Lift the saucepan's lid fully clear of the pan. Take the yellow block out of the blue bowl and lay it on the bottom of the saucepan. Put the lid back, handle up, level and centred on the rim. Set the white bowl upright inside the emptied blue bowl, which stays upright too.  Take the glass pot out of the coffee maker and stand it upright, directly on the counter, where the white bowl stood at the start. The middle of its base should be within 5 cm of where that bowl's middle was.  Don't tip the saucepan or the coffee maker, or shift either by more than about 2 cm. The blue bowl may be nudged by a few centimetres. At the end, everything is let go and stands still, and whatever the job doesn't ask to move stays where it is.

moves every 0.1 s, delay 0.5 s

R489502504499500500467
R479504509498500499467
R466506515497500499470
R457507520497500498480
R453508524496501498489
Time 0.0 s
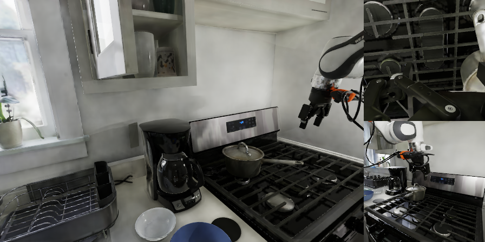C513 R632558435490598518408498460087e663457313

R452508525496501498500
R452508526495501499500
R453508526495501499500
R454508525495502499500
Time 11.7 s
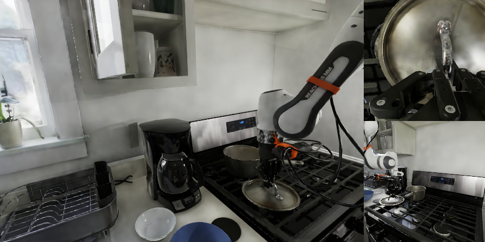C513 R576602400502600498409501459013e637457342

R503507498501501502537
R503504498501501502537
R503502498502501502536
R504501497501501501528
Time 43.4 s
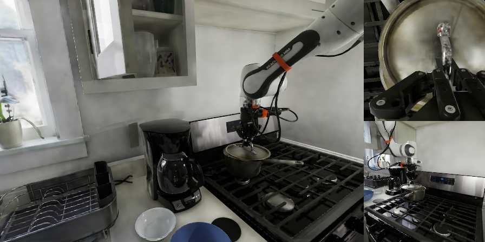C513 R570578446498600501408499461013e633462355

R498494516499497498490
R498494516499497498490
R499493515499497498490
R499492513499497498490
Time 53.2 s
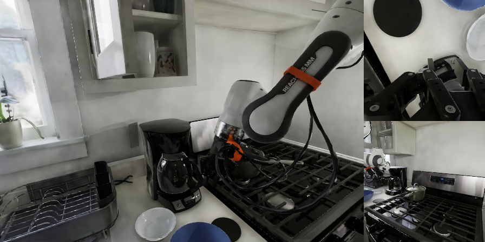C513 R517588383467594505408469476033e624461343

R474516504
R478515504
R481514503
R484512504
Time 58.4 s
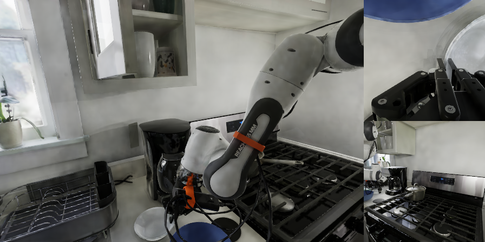C513 R485618379464593506408466479009e592486352

R502489500
R502479500
R503470500
R505451499
R508435498
R513423495499500499493
R517415492499500499495
R518433491498500499495
R525443483498500499495
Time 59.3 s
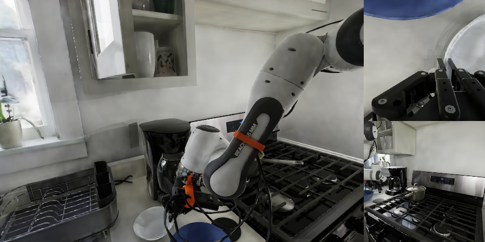C513 R485616380463593506409465479007e593485352

R530453476
R537465467
R541472461
R544478458
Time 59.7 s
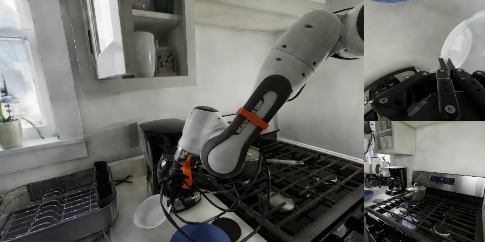C513 R484600381463593507409466478005e599477349

R545481457
R544482458
R543482459
R542482460
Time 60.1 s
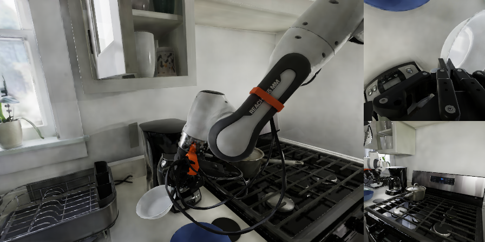C513 R490591375464593507408466478005e608470345

R541482462
R532482472
R529484476501501503495
R525486479501501503495
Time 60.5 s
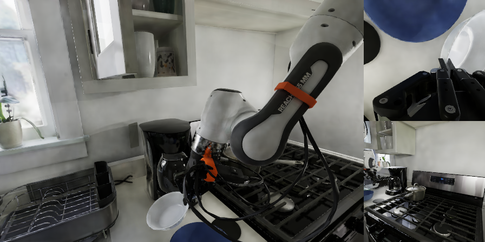C513 R501591364466594505408468478005e614465340

R524488481501500503495
R520488483
R517488486501500503495
R514488488502500503495
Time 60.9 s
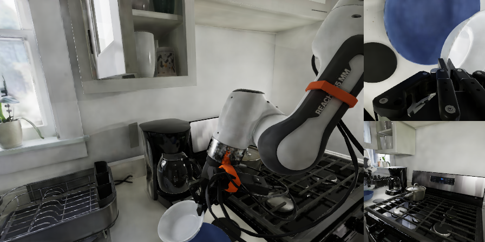C513 R510591355466594505408468479005e620461336

R512488490502500503495
R511489490
R511488491
R510488492
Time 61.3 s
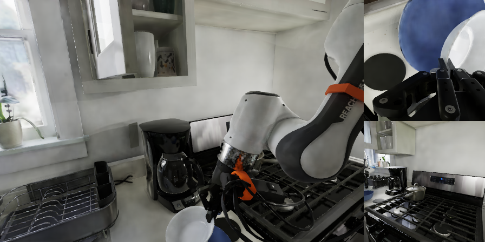C513 R515593351466594504408468479005e623460335

R510488493
R508486495
R506484496
R504483498
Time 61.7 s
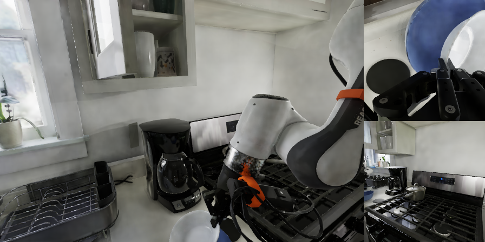C513 R518595348466594505408468479005e624460334

R503482498
R503482498
R503483498
R503484498
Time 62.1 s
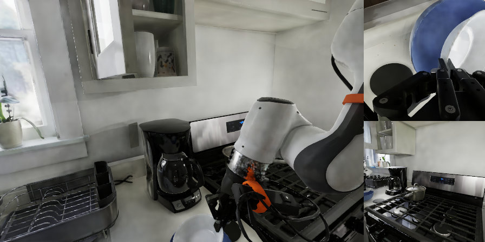C513 R519596347466594505408468479005e624460334

R503488498
R502492499
R501497499
hold
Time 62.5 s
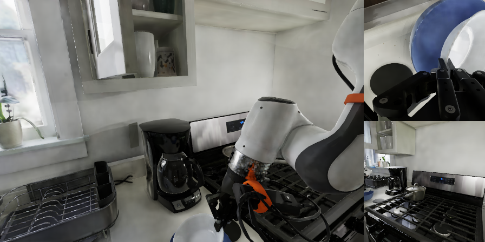C513 R519595347466594505408467479005e624459334

R499503501
R498503501
R498503501
R498503501
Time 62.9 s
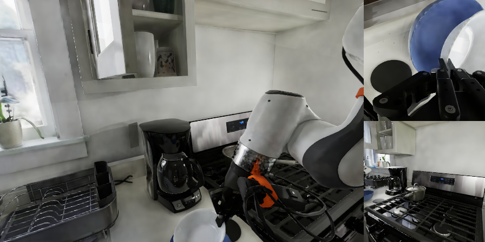C513 R520591347463593506409465478005e628458333

R498503501
R498503502
R498502501
R497502501
R497501500
R497500500
R497499500
R498499501
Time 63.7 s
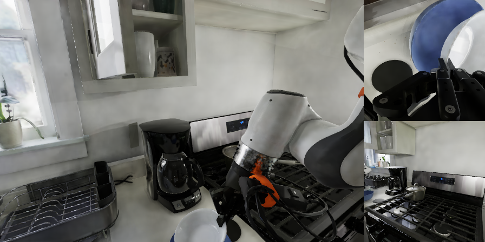C513 R521591347464593506409466479005e629458332

hold
hold
hold
hold
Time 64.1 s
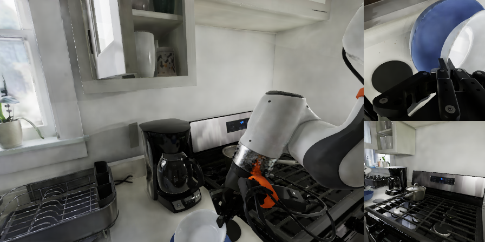C513 R520592347464593506408466479005e628458333

hold
R500509500
R500519500
R499529500
R498534502
R497530502
R495527501
R494522500
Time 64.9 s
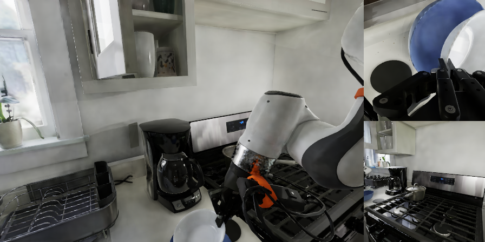C513 R520593346464593506408466478005e626459333

R494516499
R495514499
R496511500
R497508500
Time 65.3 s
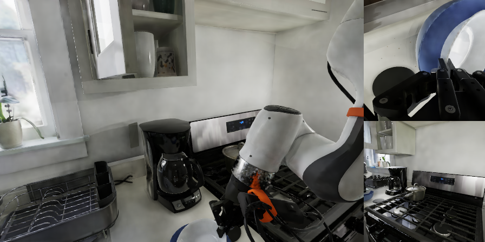C513 R521602347465593506408467478005e620461336

R498508500
R498508500
R498508500
R497506500500501501521
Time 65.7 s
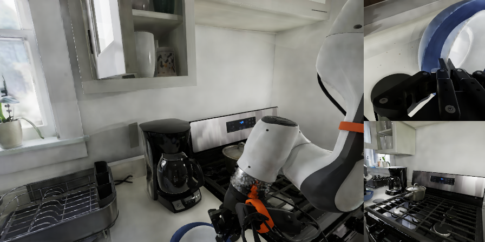C513 R520607347465593506408467478005e615464336

R495503499500501501521
R495500500500501501520
R496500500500500501512
hold
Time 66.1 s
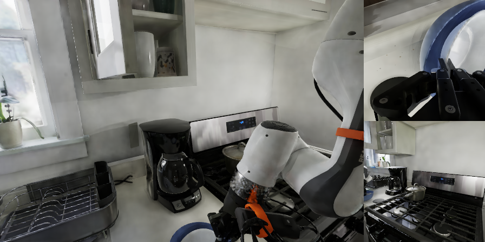C513 R520610347465593506408467478005e612465336

hold
R500502499
R501501499
hold
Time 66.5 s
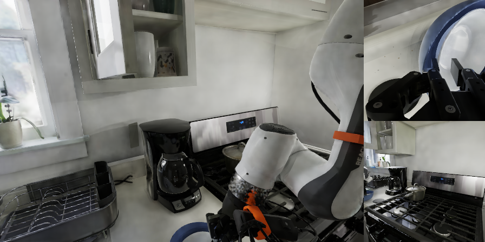C513 R519610347464593506408466479026e611466336

hold
hold
hold
hold
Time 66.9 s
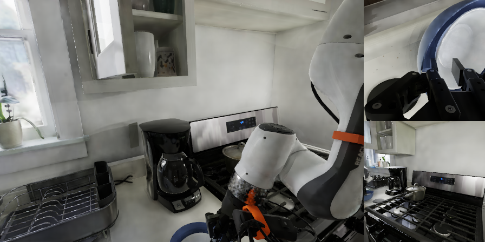C513 R519610347464593506408466478026e611466336

hold
R506489500
R511478499
R517461502502498500536
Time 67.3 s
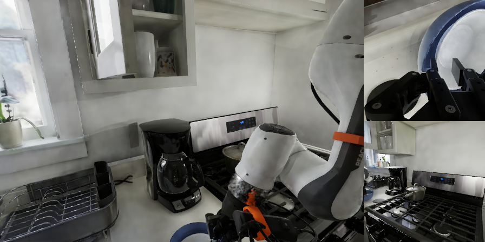C513 R518610347464593505408466478026e611466336

R524447505504496499536
R525446517509490498533
R525450527512486497525
R522459534515483496516
R519467537516481495507
R515472539517479495500
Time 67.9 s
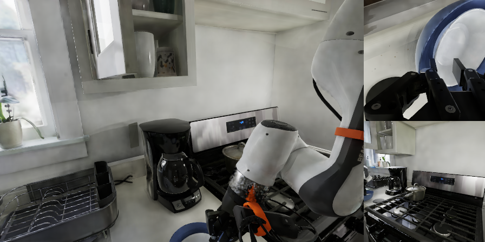C513 R518605347462592505409464478037e616463336

R512474541517479495500
R509475543516480496500
R506475544516481496500
R502475545515482496500
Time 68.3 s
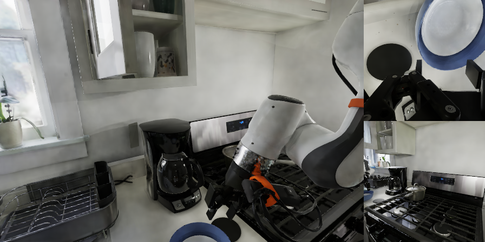C513 R521591356460591511414467462062e627459335

R500476545514483496500
R497478546513484496500
R496479545512485496500
R494481545511486496500
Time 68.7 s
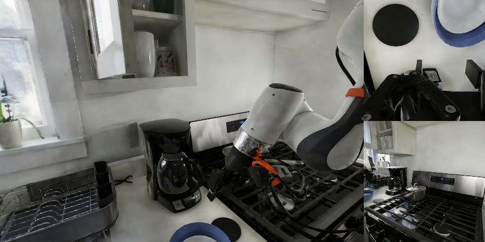C513 R522585368458589517423475442062e632457336

R493484543510487496500
R494491531507490496500
R493494528506491496500
R493496525505492496500
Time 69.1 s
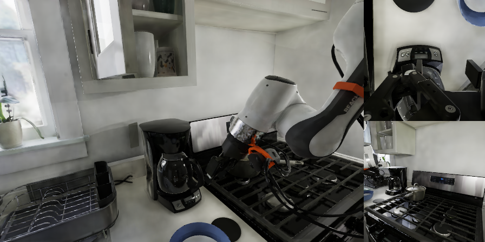C513 R520578382456587523432484428062e633457337

R493496524505492497500
R494497521504493497500
R495498518503494497500
R495499515503495498500
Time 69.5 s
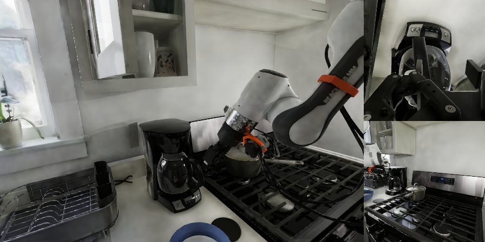C513 R518573393454585526440492421062e633457338

R495499512502495498500
R495499511502496498500
R495499510502496498500
R495499509501496498500
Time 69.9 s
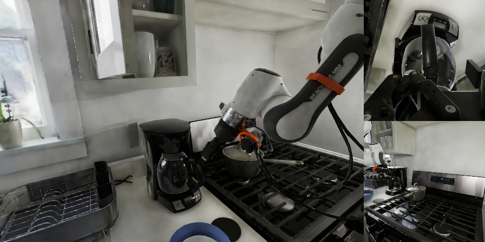C513 R517572400453584527444496417062e631458340

R495499509501496498500
R496499506501496498500
R497500503501497498500
R498501500500497498500
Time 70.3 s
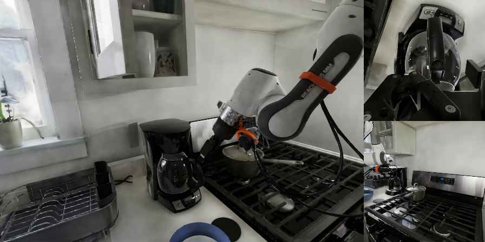C513 R516571403453584528446498416062e630459341

R498502499500497498500
R498501499500497498500
R498501499
R498501499
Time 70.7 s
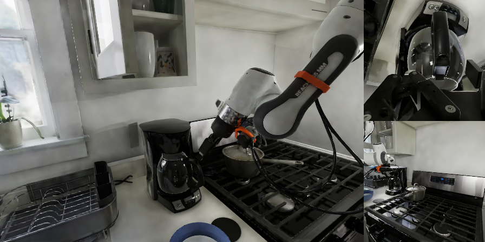C513 R515570406453583529447499415062e629459341

hold
hold
hold
hold
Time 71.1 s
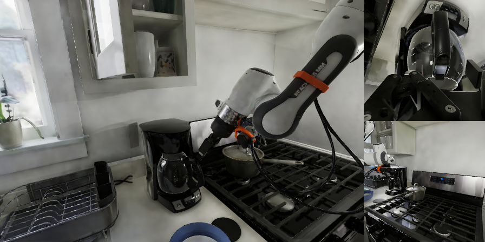C513 R515570406453583528448500415062e629459341

hold
hold
hold
R497510502
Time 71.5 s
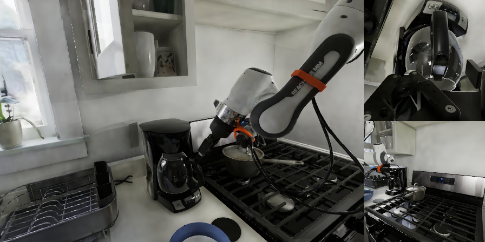C513 R514571406453584528449500414062e628459342

R493519504500501500500
R487531507
R482538510500502501500
R478539512501502502500
R476537513501503503500
R477527512501502503500
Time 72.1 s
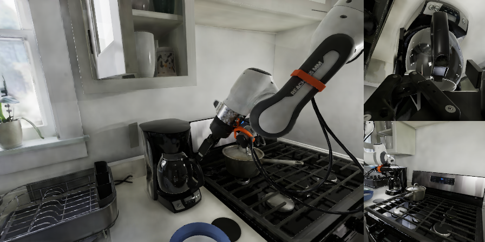C513 R514572406454585527449500414062e627460343

R478517511501502503500
R480507511501501503500
R481502510502501503500
R483499509501501503500
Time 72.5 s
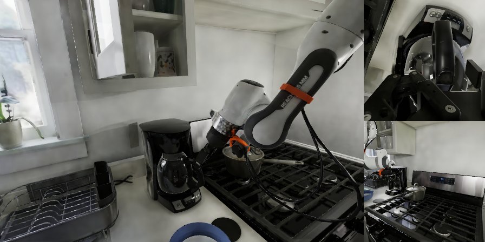C513 R511583408456586527449500414062e619464346

R486500507501501503500
R488500506
R490501505
R492501503500501502460
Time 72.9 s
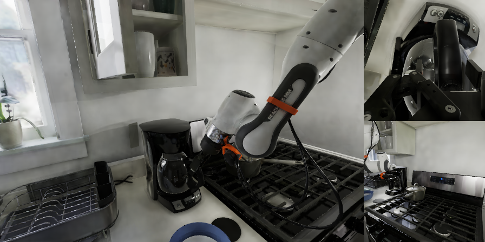C513 R506588411456585527448500414062e613468350

R494501501500501501460
R496501500500501501460
R497501499500501501460
R498501500500501501460
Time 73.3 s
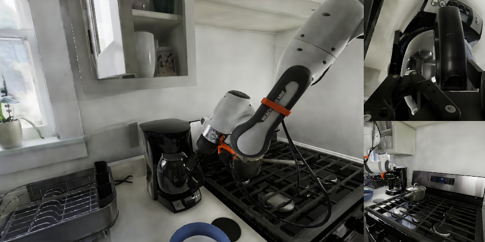C513 R503588412455585528448500414062e611469351

R498501500500501501469
R498501500500501501471
R498501500500501501471
R499501500500501501471
